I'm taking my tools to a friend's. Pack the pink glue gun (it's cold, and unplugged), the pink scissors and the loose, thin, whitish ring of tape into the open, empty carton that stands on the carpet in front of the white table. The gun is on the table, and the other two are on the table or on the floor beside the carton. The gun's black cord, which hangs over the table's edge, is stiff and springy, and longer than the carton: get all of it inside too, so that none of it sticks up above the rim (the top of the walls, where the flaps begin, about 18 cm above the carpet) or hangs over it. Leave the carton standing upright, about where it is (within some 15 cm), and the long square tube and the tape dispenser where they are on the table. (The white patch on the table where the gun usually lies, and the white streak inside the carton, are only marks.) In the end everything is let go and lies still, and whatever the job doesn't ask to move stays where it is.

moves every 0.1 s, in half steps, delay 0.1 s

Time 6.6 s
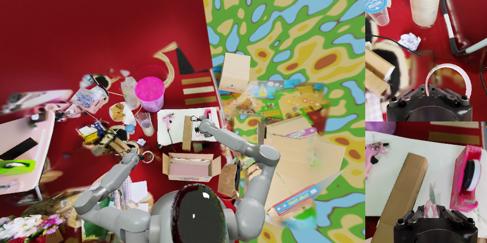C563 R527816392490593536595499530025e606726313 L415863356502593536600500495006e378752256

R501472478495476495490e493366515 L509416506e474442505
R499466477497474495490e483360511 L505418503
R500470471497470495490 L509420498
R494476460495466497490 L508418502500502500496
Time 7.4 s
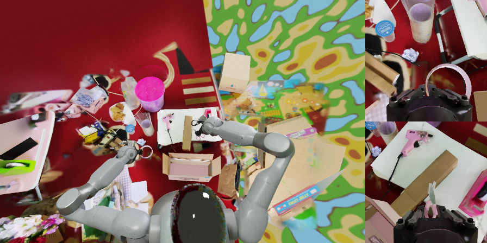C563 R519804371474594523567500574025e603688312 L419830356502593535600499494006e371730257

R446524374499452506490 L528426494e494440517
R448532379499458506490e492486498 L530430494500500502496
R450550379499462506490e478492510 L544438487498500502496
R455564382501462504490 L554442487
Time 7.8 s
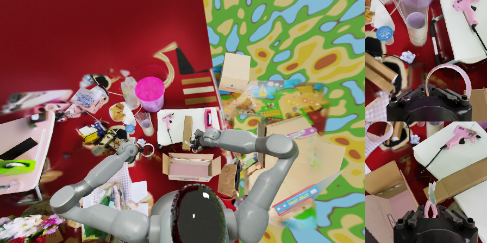C563 R509812349464592515542502591025e602689312 L426817354501594534600500495006e371722261

R459586391501462504490 L564452487498504502496
R463598404501464506490 L568460486496502501496e511484537
R475614432501472506490 L574464489498502500496e513484544
R485624452501476504490e464586535 L573476485498502500496
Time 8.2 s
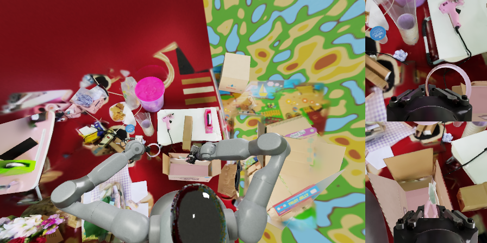C563 R502829333457590508522501598025e598698317 L438810351501595531600500495006e373720267

R494632478502482502490 L574486481496502499496
R497634493502486502490 L571490482496502501496
R502634500502488502490 L551494488
R502634500502490500490e479616502 L536498493
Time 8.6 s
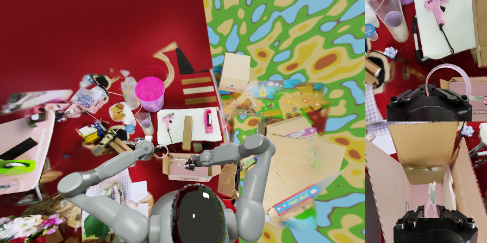C563 R502860330454589504509500600025e590720322 L452808348501596528600500494006e377719276

R502634502502494500490e483622492 L515500497
R495630505500498502490 L507500497e503482507
R496610509 Le500478502
R494592507e479584481
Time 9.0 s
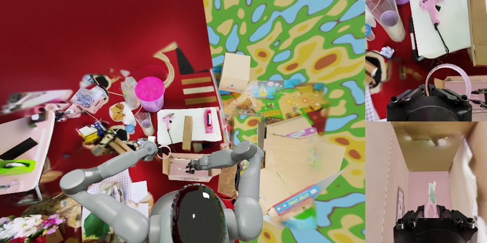C563 R502885330454589503507501600025e586740320 L453808348501596528600501494006e378718278

R495566505e492566480
R495546505
R492526509
R492520500
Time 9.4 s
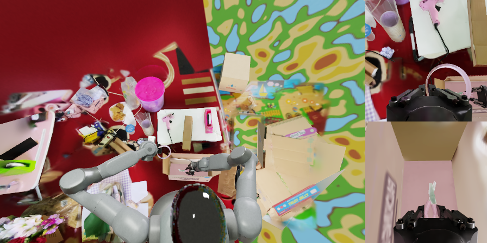C563 R503894330454589503507500600025e584749317 L454808348501596528600501494006e378717278

R492508500 Le500484502
R492502498e505510495 Le500484502
R492498500e505506495
R496500499
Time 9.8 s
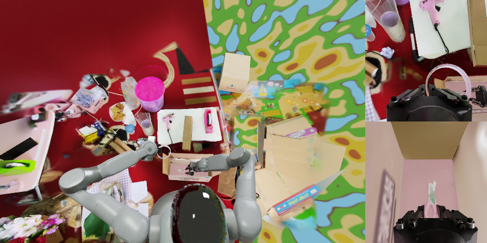C563 R502895330454589503507500600025e583751317 L454808348501596528600501494006e378716279

hold
hold
hold
hold
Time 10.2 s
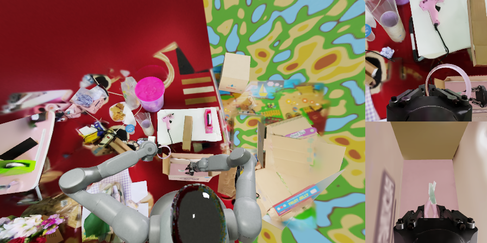C563 R502895330454589503507500600025e584751317 L454808348501596528600501494006e378715279

hold
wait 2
R500500500500500500517
R500498500500500500517
R500498500500500500514
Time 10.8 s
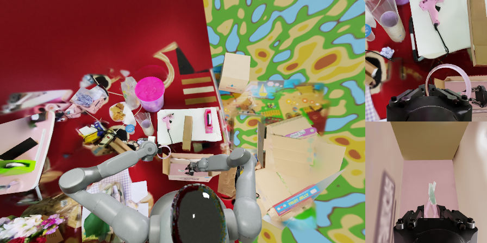C563 R502895330454589503507500600038e584751317 L454808348501596528600501494006e378715279

R500498500500500500505
R500470502
R500442502 Le502484502
R499402504e559442502 Le502480502
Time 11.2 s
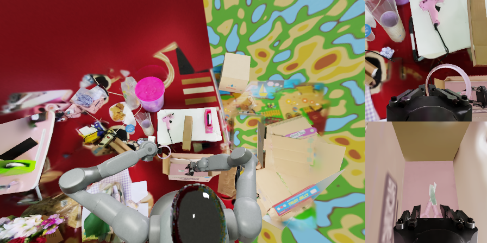C563 R502887331454589503506500600040e589744317 L454808348501596529600500494006e378715279

R503376496e575430495
R504360499
R510358500
R531368498
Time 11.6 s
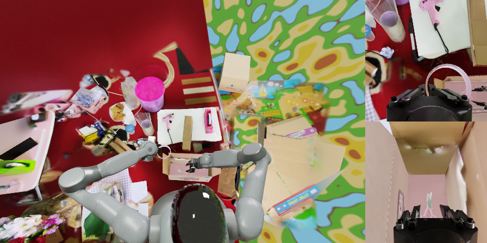C563 R504863331454589503507500600040e601731316 L454808347501596528600501494006e379713280

R547374498e589424457
R580396500e601434437 L526506493498500500496e515486524
R599408506 L552514486496500499496e527490545
R621426509502502500506 L586524479494502501496
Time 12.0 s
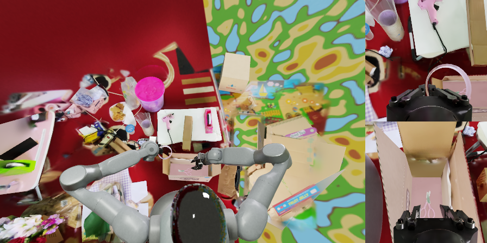C563 R521839332454589503505500600041e620714304 L462810346501596527600500495006e384713287

R625436506500502500505 L606532471494500501496
R630446505498504500516 L621536470494502501496
R631450511500504500514e581488384 L620536472492502500496e589548584
R633456509500504500522e574504379 L622534472492500500496e595558575
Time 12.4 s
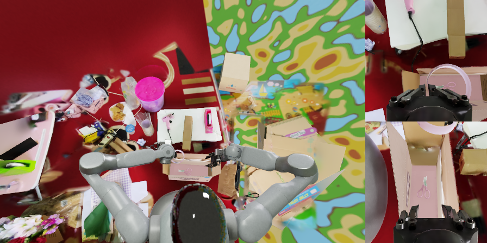C563 R547827332454589501504501600058e635707284 L487817339501598521600500494006e401718304

R634454516502506502515 L622536472492498500496
R635462518502504502522 L622538474494500501496
R638472512500504500515 L617542475494500501496
R642482515500506498522e528528416 L605564479494498501496
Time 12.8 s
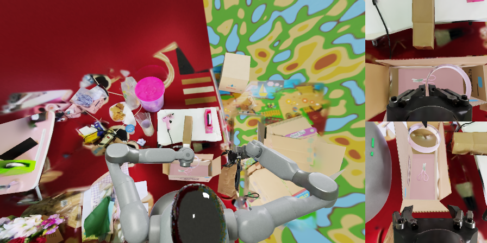C563 R575820334454589501504501600083e645709265 L512826332501599516600500493006e422731315

R642490515502506500515e521530429 L591586484494498501496e591582513
R641500517502506502510 L557612489e565596493
R641512517 L536626493
R626518514 L515634497
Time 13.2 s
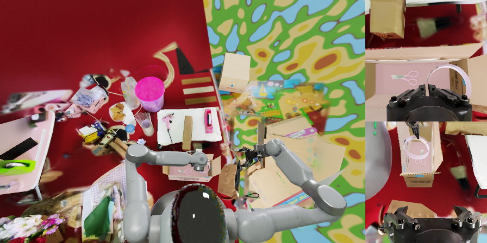C563 R599820336453588502505500600095e647712256 L525845330502599514600499494006e436744316

R609520506 L504636499
R573514503e500510500 L496638501e525590460
R546508504e500510500 L496636501e525596450
R518498510 L496618497
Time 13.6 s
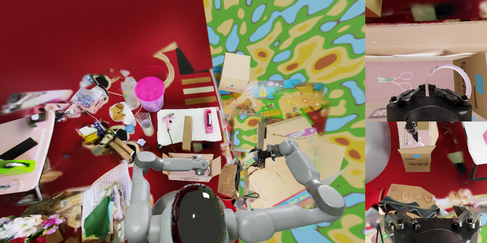C563 R615823337453588502506501600095e647713256 L526873329501599514600500493006e443759310

R507498506 L497596505
L492572509
L489554504e508540469
L493534505e502534472
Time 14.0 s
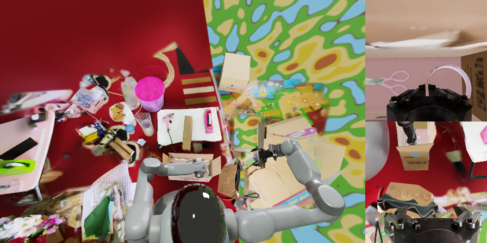C563 R616823337454588503507500600095e647713256 L526888330501599515600500493006e447768304

L494524499
L497510504
L500504502
hold
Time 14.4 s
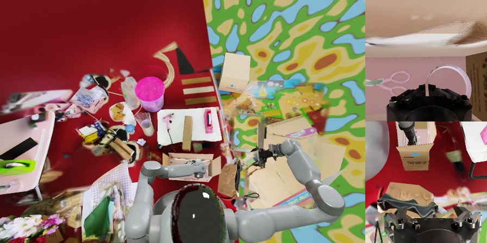C563 R616823337453588503507500600095e647713256 L526891329501599514600500494006e448772302

hold
hold
L500502502500500500518
L500500502500500500518
L500500502500500500514
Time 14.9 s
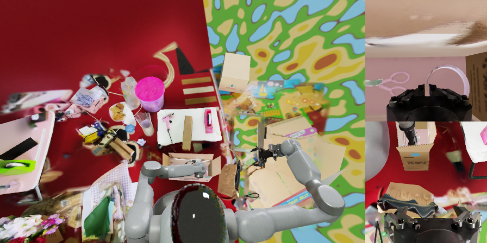C563 R616823337453588503507500600095e647713256 L526891329501599514600500494018e448772302

hold
L500474500e483504494
L500448500e472500496
L502410500
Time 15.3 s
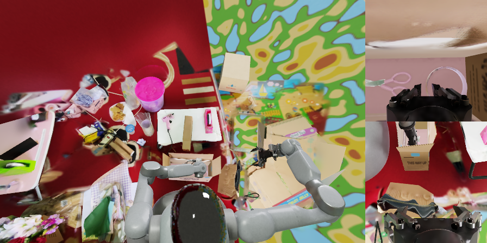C563 R616823337453588503507500600095e647713256 L525887330500599514600501495022e445771302

L499384504
L498368518
L492370519e457462518
L486370526e459458520
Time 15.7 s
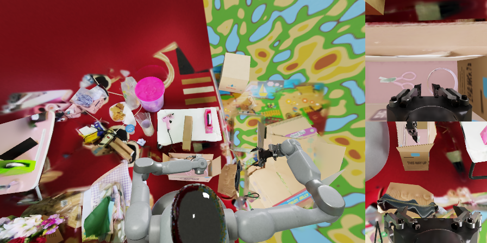C563 R616823337453588503507500600095e647713256 L523862332499599514600501495022e437764306

L484372527
L475376542504500499500
L467382550508498500500
L454400566515494499512e454420525
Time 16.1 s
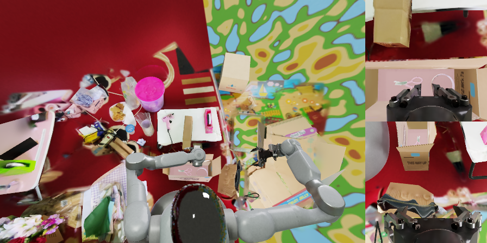C563 R616823337453588503507500600095e647713256 L517834342500599517600501496024e428751310

L444414580520492500512e451414520
L427444593526488503520
L427466595526488501514
L421486596522490501516
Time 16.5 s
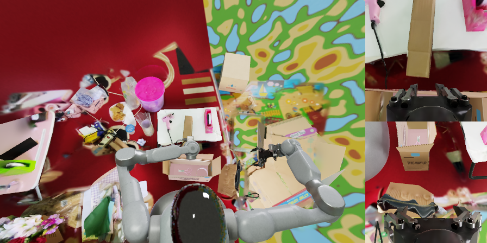C563 R616823337453588503507500600095e647713256 L504823362498594535600501504045e419740311

L420490602518490500509e455464489
L415504603512492500509e463468490
L412508608510494502505
L411520604506494501500
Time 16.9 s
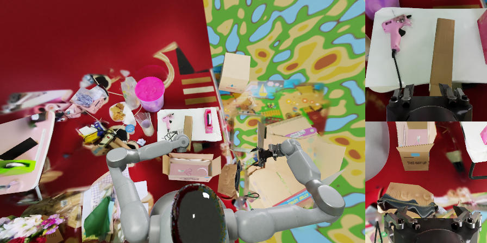C563 R616823337453588503507500600095e647713256 L490824380498591542600499507055e413737310

L412522606
L411526606
L411526606e511506504
L430528583e519508508
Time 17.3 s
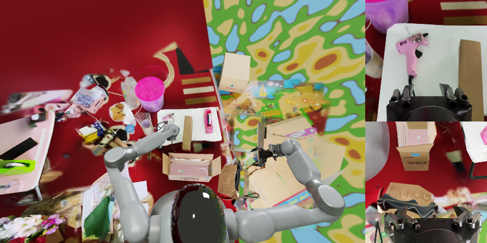C563 R616823337453588503507500600095e647713256 L474828402497590544600499507055e412736309

L448530563
L472528537
L484526519
L495518505
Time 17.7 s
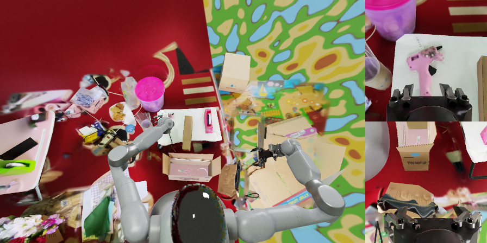C563 R616823337453588503507500600095e647713256 L468834411497590544600499509055e415737311

L496508499
L496502499e501492504
Le501490504
hold
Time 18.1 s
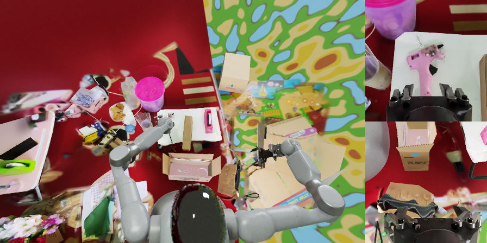C563 R616823337453588503507500600095e647713256 L468835410496590543600500509055e416738311

hold
hold
L498518508
L497536516
L493542513
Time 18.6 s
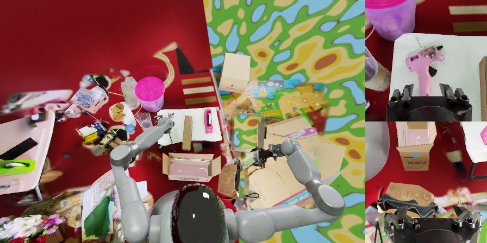C563 R616823337453588503507500600095e647713256 L468838413497590544600499509055e418738312

L490536510
L494524509
L495520505e516492510
L496514501500502502460e511486508
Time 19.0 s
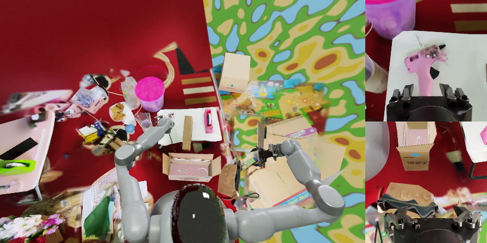C563 R616823337453588503507500600095e647713256 L468843414497590543600499509055e421740313

L493502503502502502460
L496500501500500502460
L498500500500500500468
L498500500500500500468
